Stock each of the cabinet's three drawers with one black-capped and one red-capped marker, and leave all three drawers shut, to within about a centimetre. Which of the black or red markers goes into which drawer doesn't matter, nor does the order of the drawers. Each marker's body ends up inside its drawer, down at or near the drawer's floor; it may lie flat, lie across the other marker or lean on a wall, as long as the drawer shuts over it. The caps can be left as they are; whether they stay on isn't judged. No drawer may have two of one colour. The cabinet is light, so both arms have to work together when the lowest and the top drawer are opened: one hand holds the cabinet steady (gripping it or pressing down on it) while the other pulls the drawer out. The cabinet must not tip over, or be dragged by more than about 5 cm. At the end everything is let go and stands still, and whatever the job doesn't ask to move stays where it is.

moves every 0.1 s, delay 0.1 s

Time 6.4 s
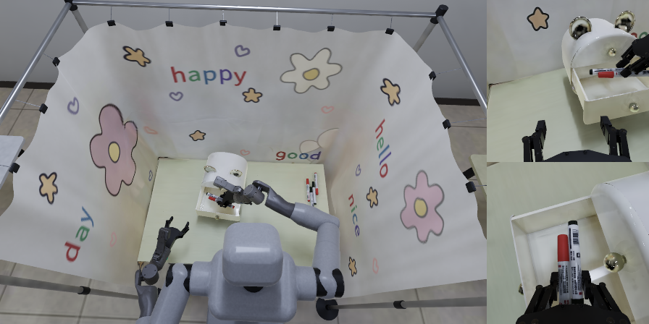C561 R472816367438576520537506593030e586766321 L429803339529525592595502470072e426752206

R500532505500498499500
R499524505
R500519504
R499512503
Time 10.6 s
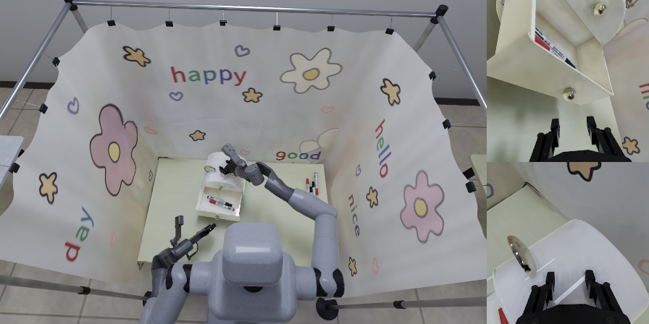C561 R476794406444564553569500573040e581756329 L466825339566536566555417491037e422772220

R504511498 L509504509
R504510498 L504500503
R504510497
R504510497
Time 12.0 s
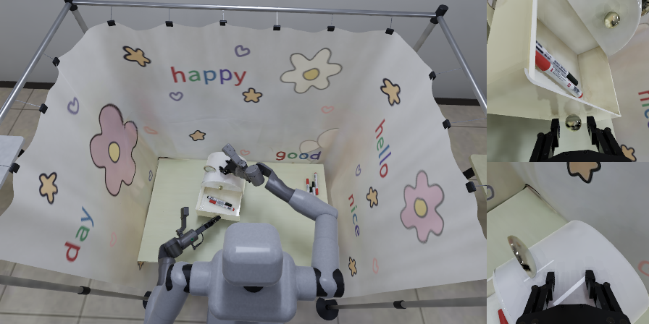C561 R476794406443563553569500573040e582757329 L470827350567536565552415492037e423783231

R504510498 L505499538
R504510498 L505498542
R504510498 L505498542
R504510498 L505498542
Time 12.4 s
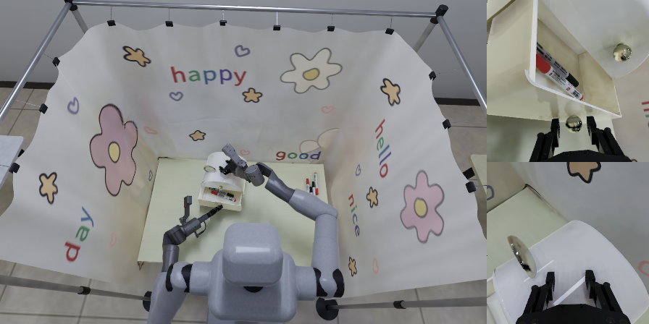C561 R476794406443563553569500573040e582757329 L473827365567536565553415493037e425790244

R504510498 L506498542
R504510498 L504498531
R504510498 L503498520
R504510498 L501501511
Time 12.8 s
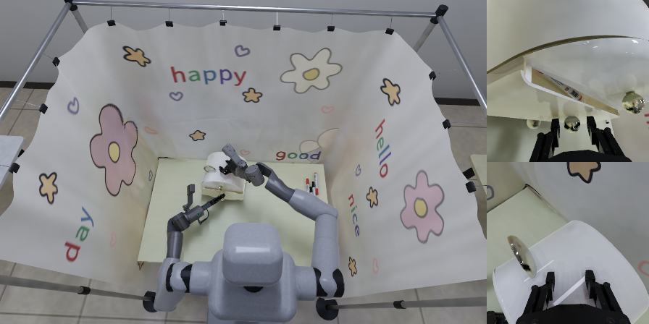C561 R476794406443563553569500573040e582757329 L475827379567535565552415492037e427795257

R504510498 L501500507
R504510498 L500501503
R504510498
R504510497
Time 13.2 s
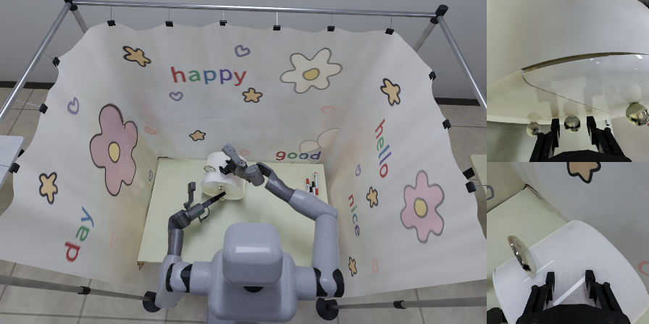C561 R476794406443563554569500573040e582757328 L475827381567536565552415492037e427795259

R504510497
R504510497
R504510498
R504510498
R504510498
R504512498 L494496488
R504513497 L489493476
R504514497 L486489470499500499500
R504515497 L486485471499500498500
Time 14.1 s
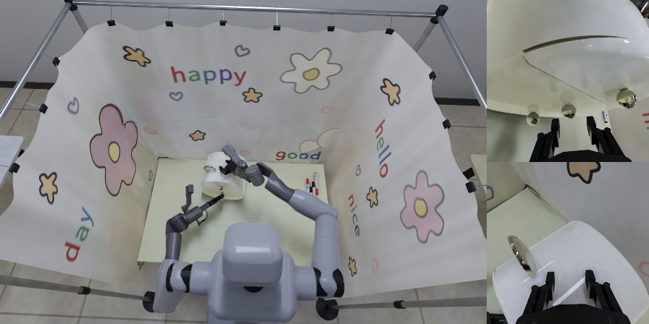C561 R476794406443562554569500573040e582757328 L473824375567535565552415492037e426794254

R505514497 L488476483499500496500
R505514497498501498500 L492468492499500495500e488492493
R505514497498501498500 L495466503500499495500e486494502
R505514496497500498500 L498471508499500496500
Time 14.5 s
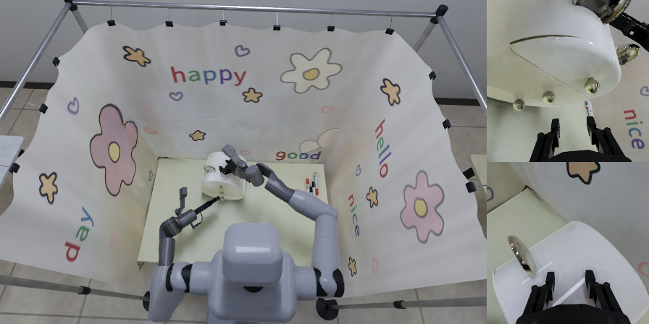C561 R476794406443562554569499573040e582757328 L469813370570530565545411493037e423791249

R505514496497500498500 L504481513
R505514497497500498500 L507489517501500499500e490499517
R505514497497500498500 L510498515e487497515
R505514496498500498500 L509505513
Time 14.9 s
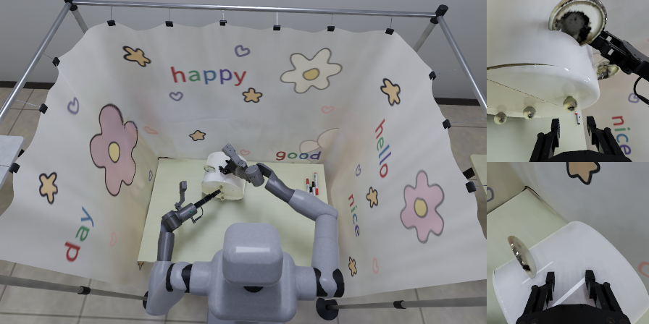C561 R476794406443562554569500573040e582757328 L471806375571528565542409494037e421792254

R505514496498500498500 L509504511
R505515496498500497500 L507503511
R505515496497500497500 L505502508e495499508
R505514496497500497500 L503502505e493497506
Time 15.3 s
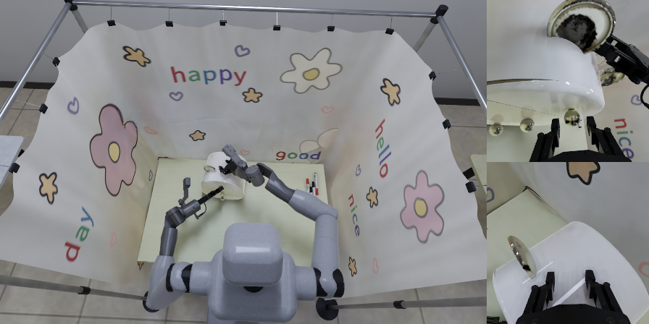C561 R476794406443562554569500573040e582757328 L475807380571528565542409494037e420792258

R505514496498500497500 L501502501
R505514497498500498500
R505514497498500498500
R505514496497500498500
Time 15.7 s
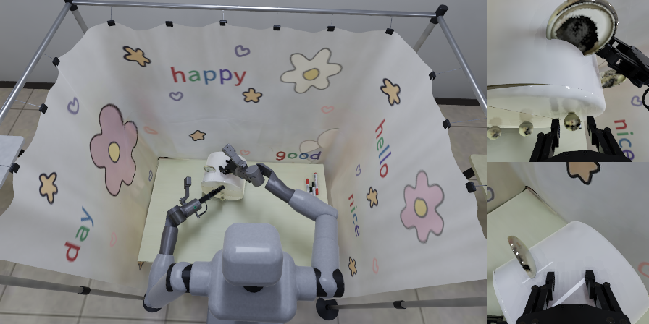C561 R476794406443562554569500573040e582757328 L475808380571528565542409494036e418792259

R505514496497501497500
R505514496497501497500
R505515497498500498500
R505514497498500498500
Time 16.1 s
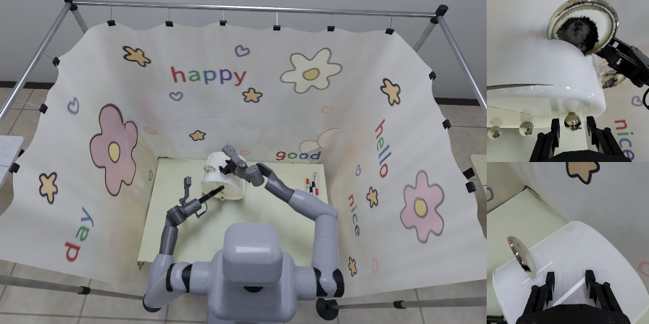C561 R476794406443562554569500572040e582757328 L475808380571528565542409494036e418792260

R505514496498500498500
R505515496498500497500 L500500500500500500476
R505515496497500497500 L500500500500500500476
R505514496497500497500 L500500500500500500486
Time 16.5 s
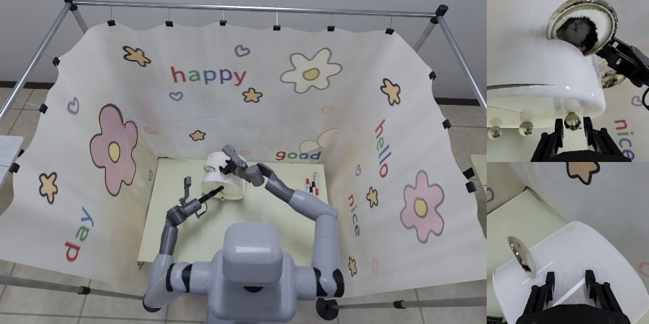C561 R476794406443562554569500572040e582757328 L475808380571529565542409494024e418792260

R505514496498500497500 L500499500500500499493
R505514496498500498500 L500499500500500499493
R505515496498500498500 L500499500500500500493
R505515496497500497500 L499499494
R505514496497500497500 L498500487
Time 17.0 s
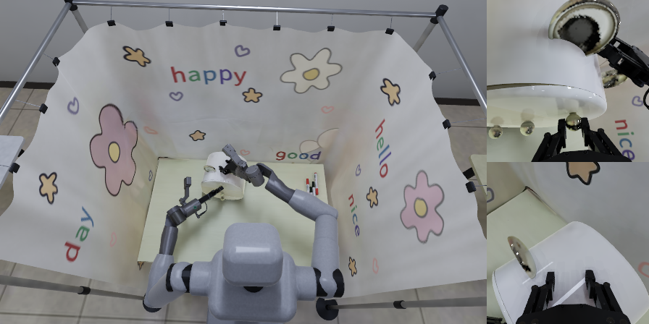C561 R476794406443562554569500572040e582757328 L475808380571529565542409494020e418791258

R505514496497500497500 L497500477
R505514496498500498500 L496500469
R505514496498500498500 L495500464
R505515496498500498500 L495500462
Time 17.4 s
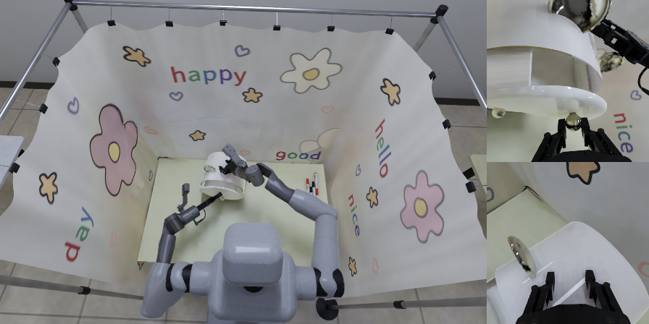C561 R476794406443562554569500573040e582757328 L474808370571529565542409494020e417788249

R505514496497500497500 L495500463
R505514496497500497500 L495500464
R505514496497500497500 L495500469
R505514497498500498500 L496500474
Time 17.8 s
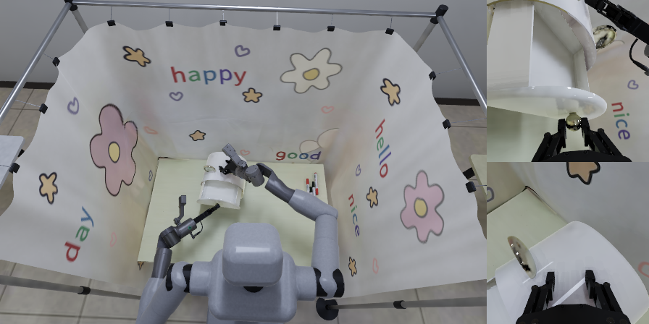C561 R476794406443562554569500573040e582757328 L471808356571529565542410494020e417781235

R505514496498500498500 L497500482
R505514496497500498500 L497500487
R505515496497500497500 L498500493
R505514496497500497500 L499500498
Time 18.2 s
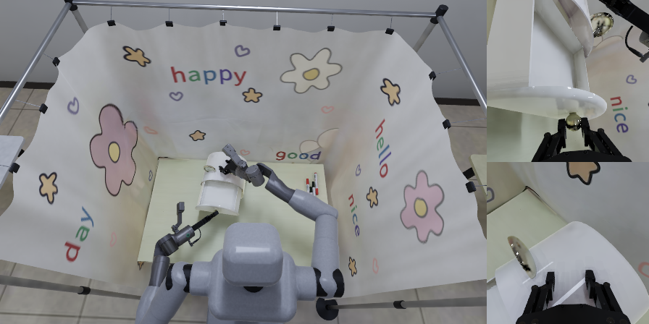C561 R476794406443562554569500573040e582757328 L470808349571529564542409494020e417777228

R505514496498500497500
R505514496498500498500
R505514496498500498500
R505515496497500497500
R505515496497500497500
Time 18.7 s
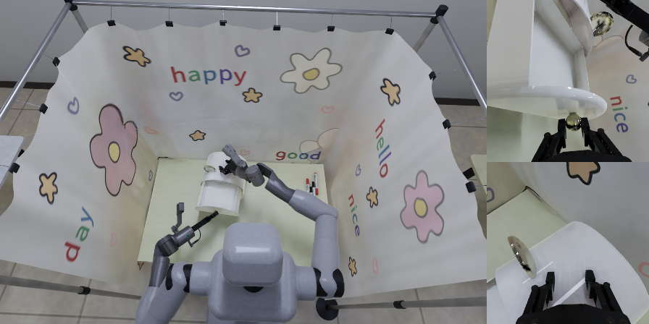C561 R476794406443562554569500573040e582757328 L470808348571529564542409494020e417776228

R505514496497500497500
R505514496498501498500
R505514496498500498500
R505515496497500498500
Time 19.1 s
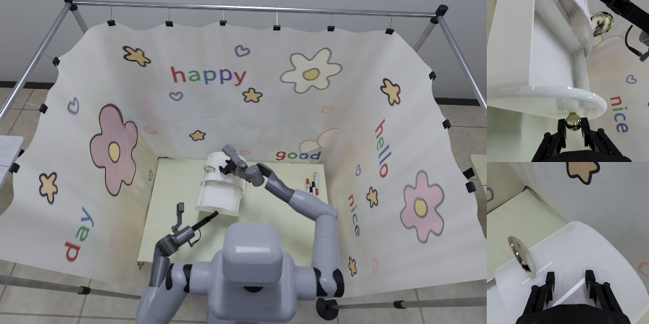C561 R476794406443562554569500572040e582757328 L470808348571529565542409494020e417776228

R505514496497500497500
R505514496497500497500
R505514496497500497500
R505514496497500498500
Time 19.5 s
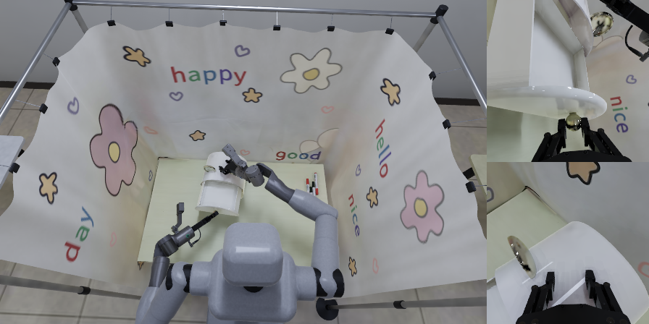C561 R476794406443562554569500573040e582757328 L470808348571529565542409494020e417776228

R505514496497500498500
R502499498497500498486
R500483500498500498486
R509467496499502499491
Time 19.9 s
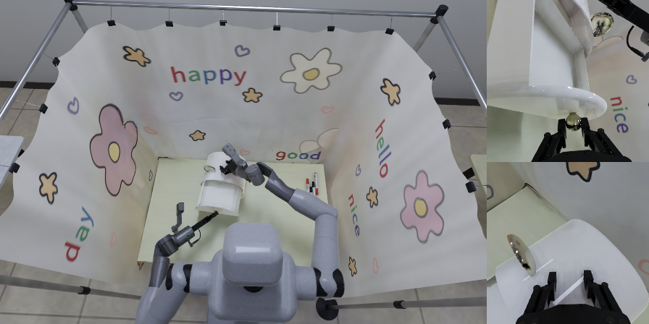C561 R476794406444564553569500572032e582756328 L470808348571529565542409494020e417776228

R519456492500504500500
R537461487499507500500
R549466484498510501500
R558485481498511500500
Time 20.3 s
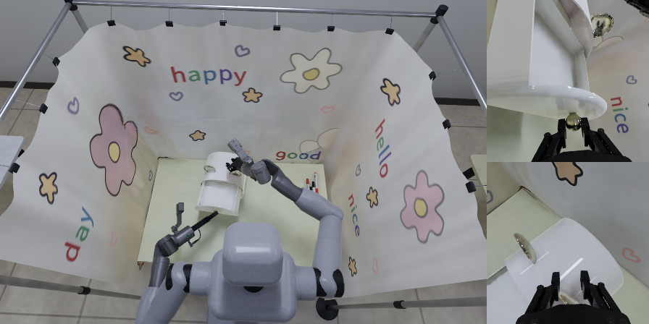C561 R487779401449566555575502566027e589755326 L470808348570529565542410494020e417776228

R561500479498512500500e548500475
R561518479497512499500e550498470
R561527481498511498500
R557536479498511498500
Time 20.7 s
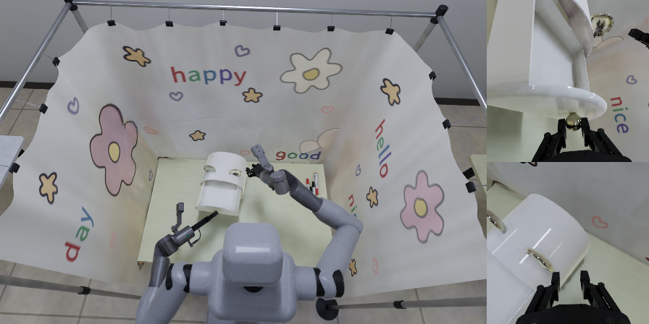C561 R512780393459568561585504552027e606757316 L470808348570529565542410494020e417776228

R557537480498511498500
R556539479497511499500
R556539480497511499500
R554541479497510498500
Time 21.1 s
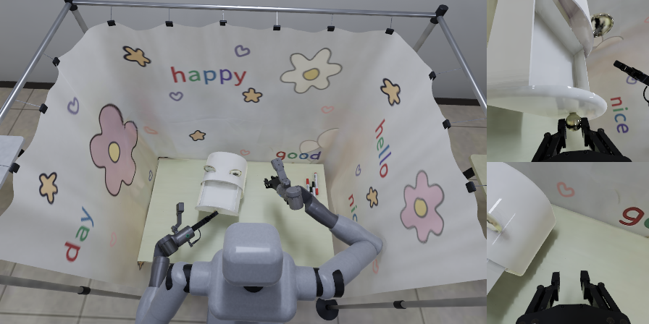C561 R532793387470570565592503540027e619758300 L470808348570529565542410494020e417776228

R554541480497510498500
R554543479496511498500
R555543478496511498500e516487464
R554543478497510499500e514486467
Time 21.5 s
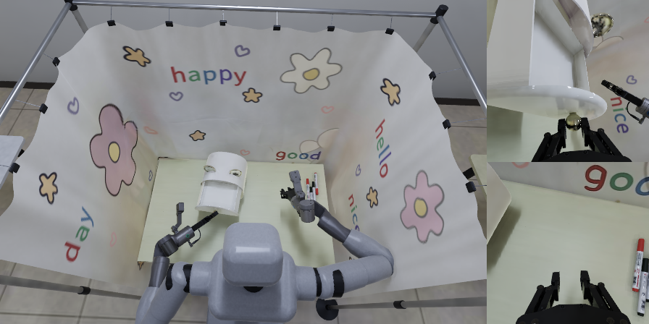C561 R557811378483572567597502523027e630752283 L470808348570529565542410494020e417776228

R555543479497511499500
R557544479496511498500
R555544478496511498500
R551539480497510498500
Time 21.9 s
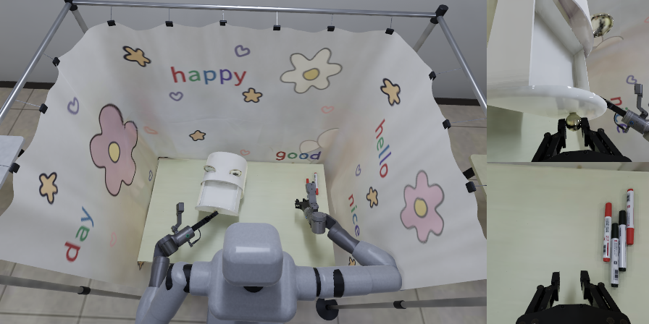C561 R578827370493574567600502507027e634746273 L470808348570529565542410494020e417776228

R545535482497508498500
R537528486498507498500
R530523489498506498500
R516513493499503499500
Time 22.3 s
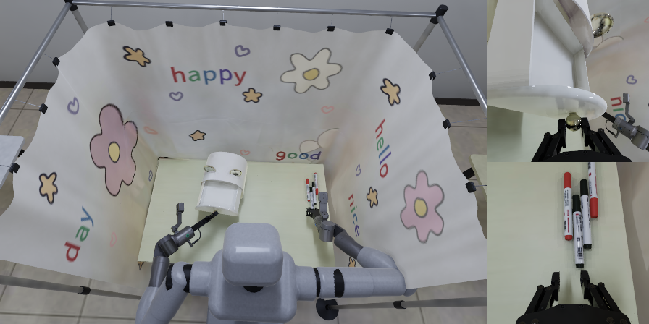C561 R593838365502576565600501497027e635743269 L470808348570529565542410494020e417776228

R506505497
R502501499
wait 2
R502504513
R503508526499499500500
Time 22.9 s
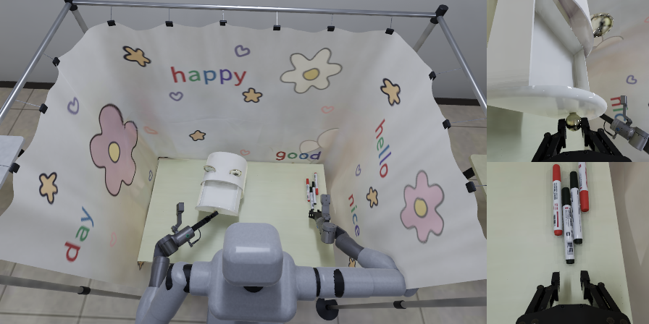C561 R598842364504577564600500494027e635744269 L470808348571529565542410494020e417776228

R501510527
R502512519
R500512508
R500509502
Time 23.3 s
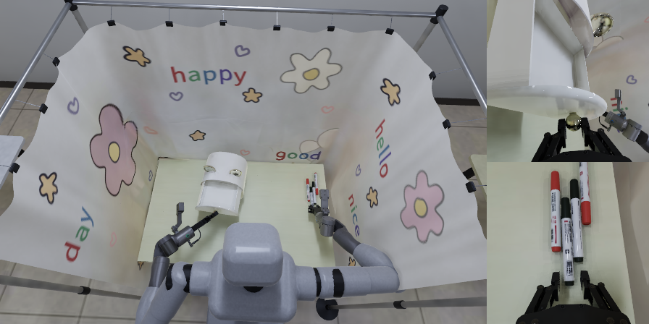C561 R598847371503577564600500495027e632751272 L470808348571529565542410494020e417776228

R500508501
R499509501
R499509500
R499509499
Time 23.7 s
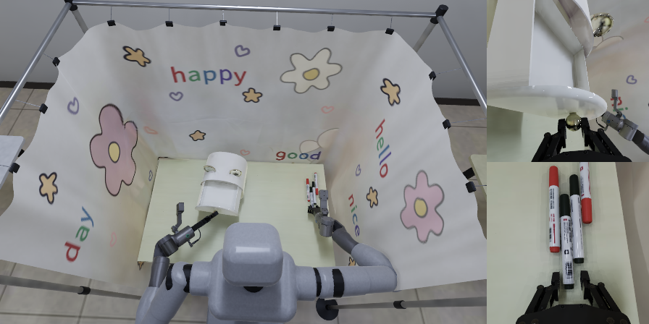C561 R599850372504577564600500495027e631753273 L470808348571529565542410494020e417776228

R500505500
R499502500
hold
hold
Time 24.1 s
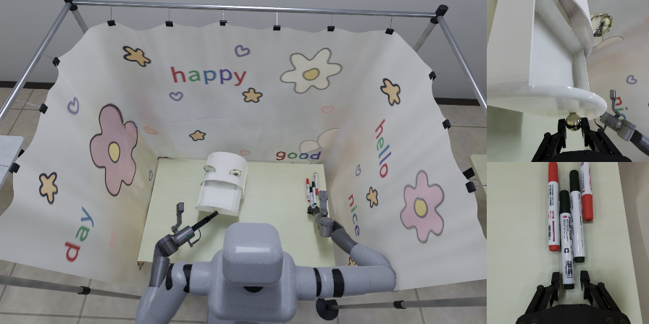C561 R599852372504577564600500495027e631754273 L470808348571529565542410494020e417776228

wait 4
R500500500500500500480
R500500500500500500480
R500500500500500500488
R500500500500500500493
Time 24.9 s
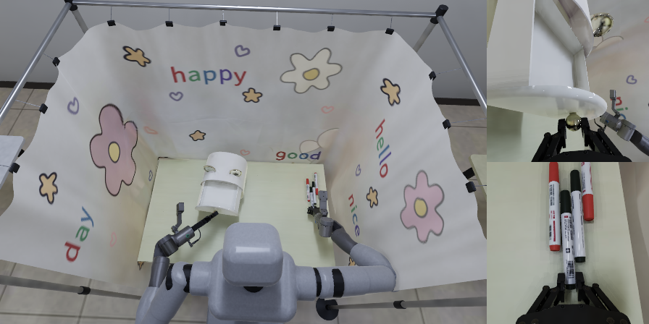C561 R598852372503577564600500495014e631754273 L470808348571529565542410494020e417776228

R500500500500500500493
R500500500500500500493
R498489498500499500490
R496477496500498500490
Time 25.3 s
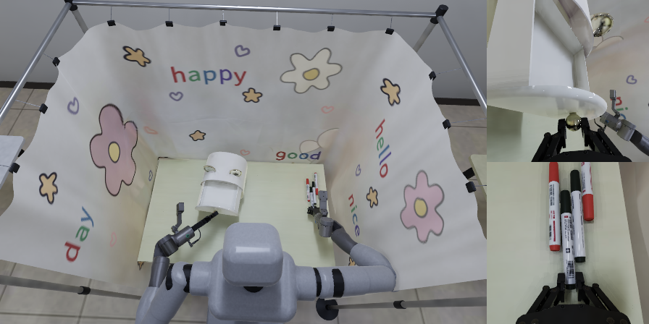C561 R598852371503577564600500495014e631753273 L470808348571529565542410494020e417776228

R487464494500494500490
R477457493500490500490
R464453492500485500490
R456452491499482501490
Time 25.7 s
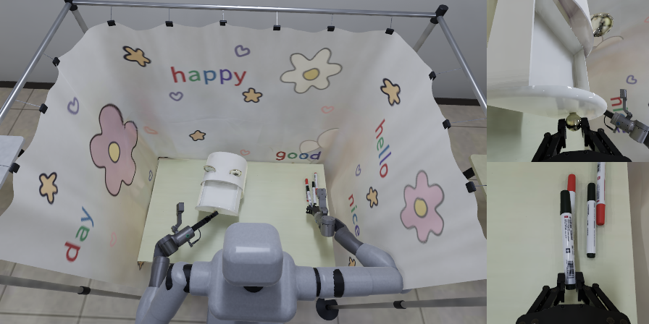C561 R591838368496578562600500507014e634745271 L470808348571529565542410494020e417776228

R451453492499480501490
R450454493499479500490
R447456492499478500490
R446456493500478501490
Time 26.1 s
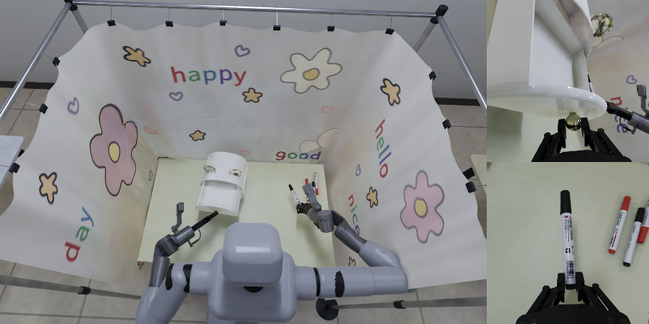C561 R571821364478580555593501536014e636739272 L470808348571529565542410494020e417776228

R444458493500478501490
R443459493500478500490
R442460493501478500490e487526529
R441461492501479501490
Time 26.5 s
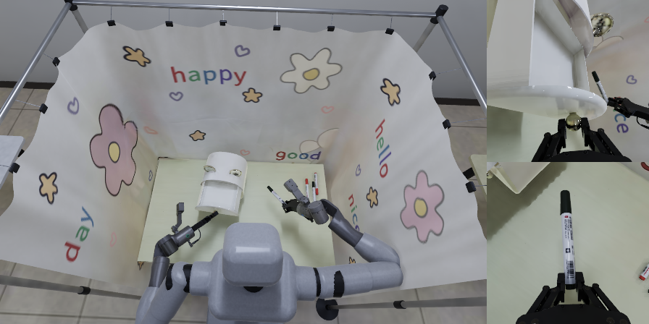C561 R549806360463582543577502563014e633744279 L470808348571529565542410494020e417776228

R439466490501481500490
R438469490502481499490
R435477494503482498490e471490561
R436484501504484496490
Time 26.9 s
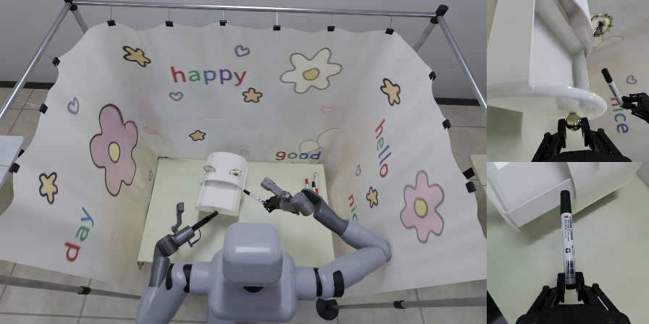C561 R524794355453583531557501582014e623752298 L470808348571529565542410494020e417776228

R437492511504487494490
R437498519503489494490e446477559
R446501524503491495490
R455502526503494495490
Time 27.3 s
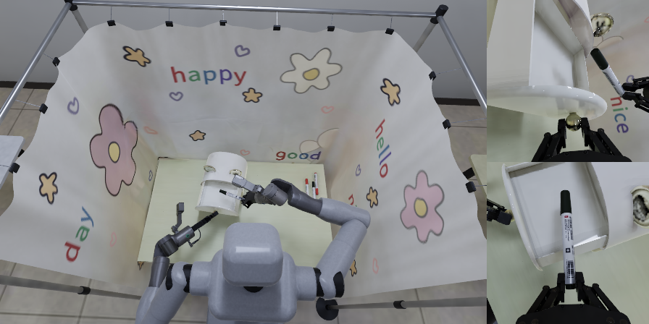C561 R498792361454585526541494591014e605744322 L470808348571529565542409494020e417776228

R466503522502496496490
R472502518502497497490e470475518
R486501511e485479510
R497499505
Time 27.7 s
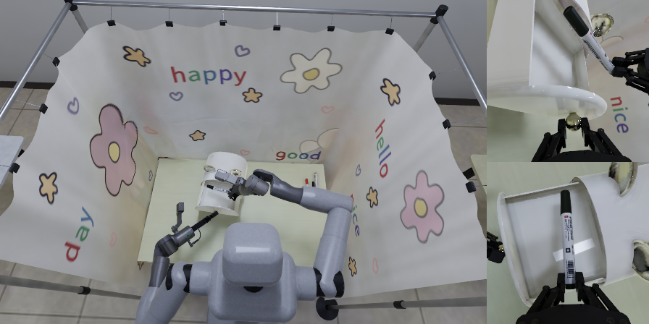C561 R485793369457586525535490593014e591738332 L470808348571529565542409494020e417776228

hold
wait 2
R500507500
R500513500
R501520499e500492501
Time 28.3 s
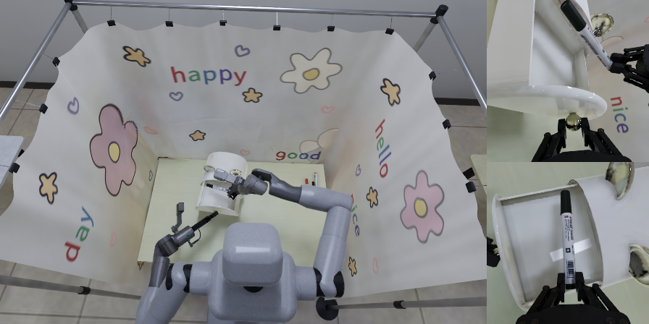C561 R485794370457586526535489593014e590736332 L470808348571529565542409494020e417776228

R501522500e500488502
R503520502500499499490
R502519501
R501515500
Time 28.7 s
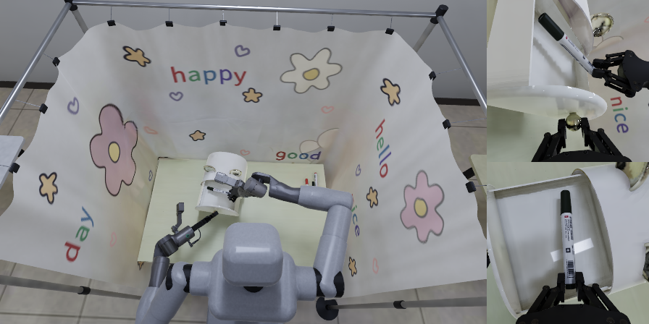C561 R485802370457586526534489593014e590734333 L470808348571529565542409494020e417776228

R500513498e497492502
R499508499e497487503
R502505502
R501502502
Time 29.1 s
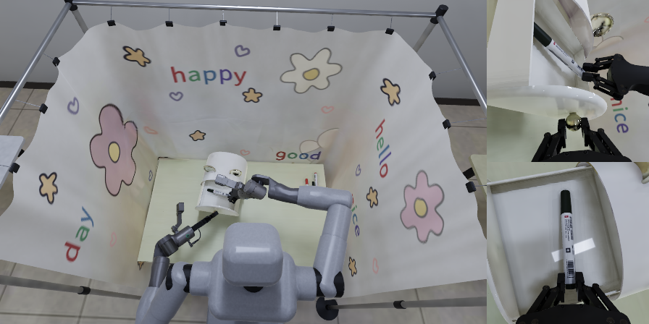C561 R485806369456586525534490594014e589733333 L470808348571529565542409494020e417776228

R501502500
hold
hold
R500501500500499500516
R500501500500499500516
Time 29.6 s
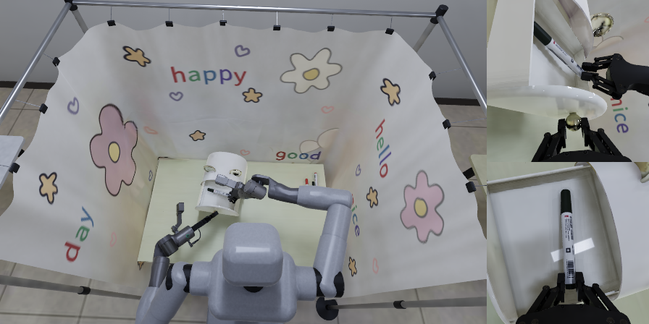C561 R485807370457586525534490594015e589732333 L470808348571529565542409494020e417776228

R500500500500500500513
hold
hold
hold
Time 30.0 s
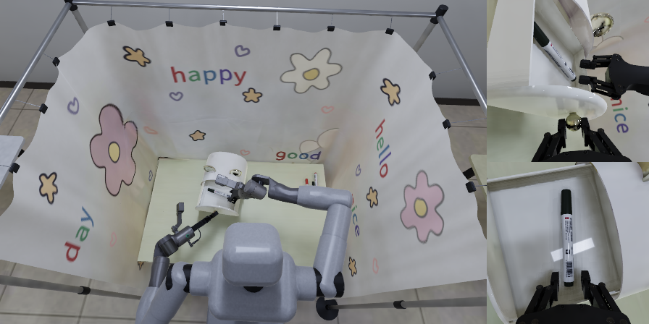C561 R485807370457587525534490594029e589732333 L470808348571529565542409494020e417776228

hold
R500493500
R500487500
R500481500500501500500
R501478499
R506477502500502500500e505477499
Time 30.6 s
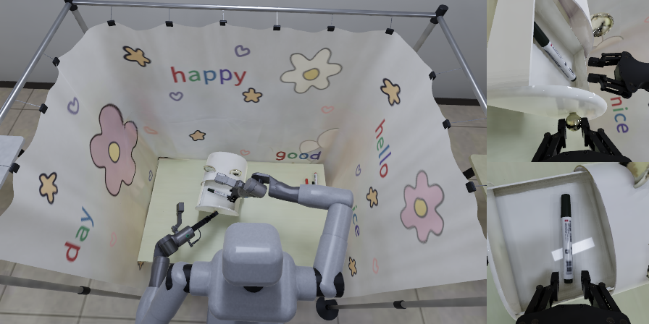C561 R485802369457587525534490593029e590730333 L470808348571529565542409494020e417776228

R511478504501503500500e509474497
R530486512502508500500
R544495513501512502500
R556506517501516502500
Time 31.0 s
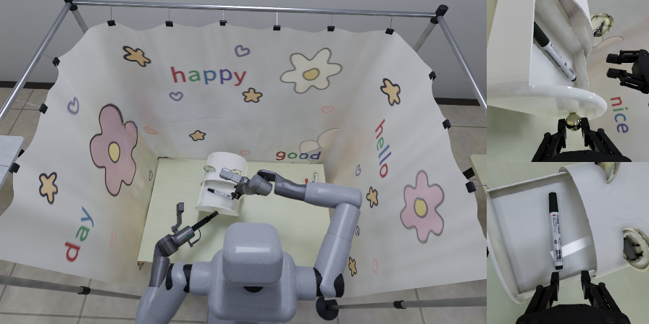C561 R493794372458586529542490590029e596724330 L470808348571529565542409494020e417776228

R560513517501517503500
R562521517501517503500
R561524517501518502500
R560527516500518502500
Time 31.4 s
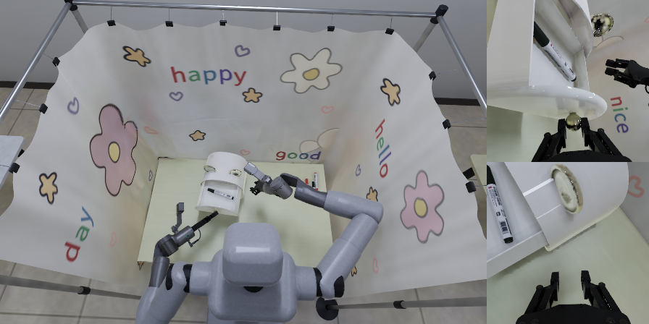C561 R517799380463583542563489577029e612727320 L470808348571529565542409494020e417776228

R559528516500517502500
R560530517500517502500
R560530518500517502500e519518474
R561530518500518502500e516518476
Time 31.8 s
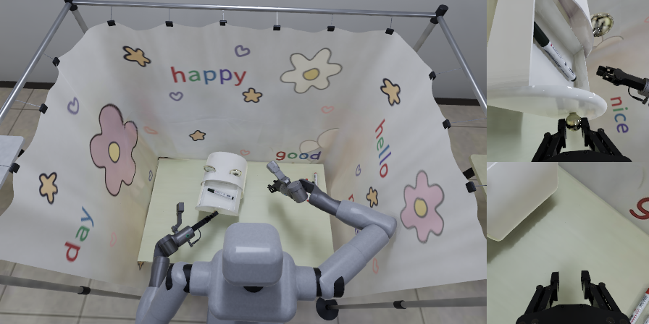C561 R541809387471581551580491559029e622731309 L470808348571529565542409494020e417776228

R559530517500518503500
R560531518501517502500
R560531517501517502500
R561531516500518502500
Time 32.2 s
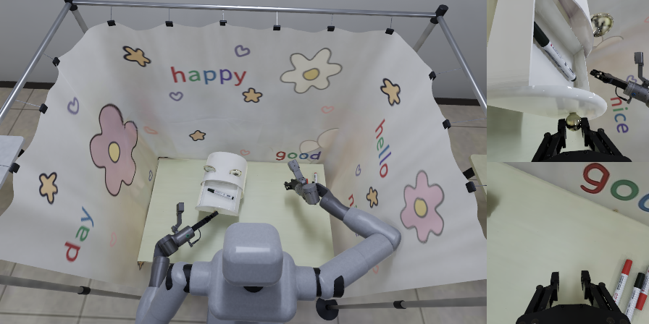C561 R564820395482579559593494537029e626737302 L470808348571529565542409494020e417776228

R560531516500518502500
R560531517500517502500e499517494
R559531517500517502500e497519496
R552528515500516502500
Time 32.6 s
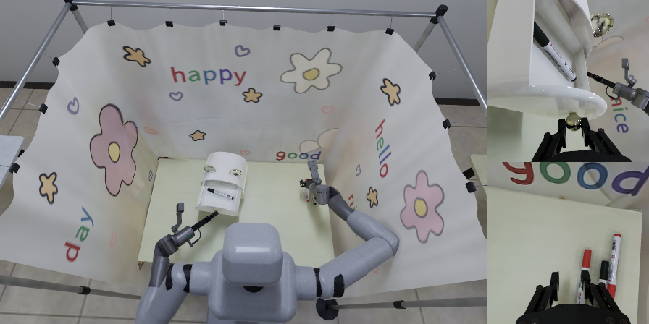C561 R589831403494577563599497513029e627741299 L470808348571529565542409494020e417776228

R546525512500513502500
R537519511501510502500
R531516509500509501500
R515509504500505500500
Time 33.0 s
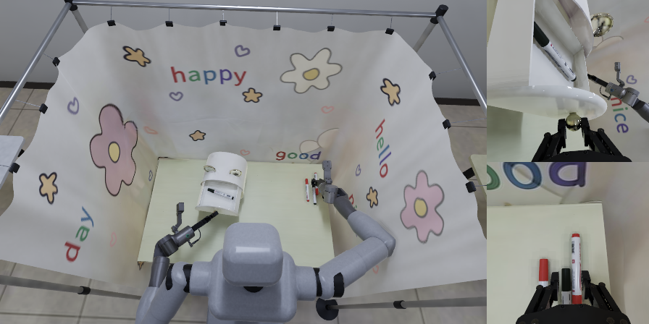C561 R606840408503577564600499495029e625746300 L470808348571529565542409494020e417776228

R504504501
R500502499
hold
hold
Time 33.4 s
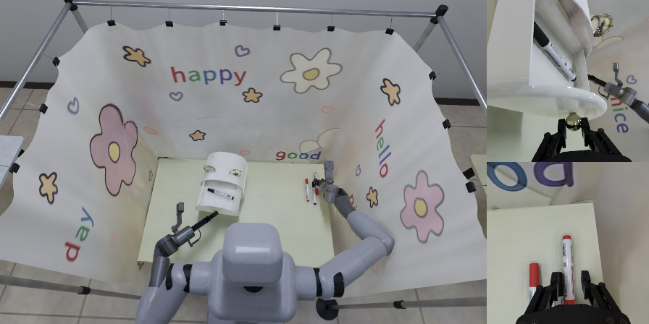C561 R608841409505577564600500493029e624747302 L470808348571529565542409494020e417776228

hold
R501505512500500500505
R500508525500500500505
R499512523
R500514515
R501517506
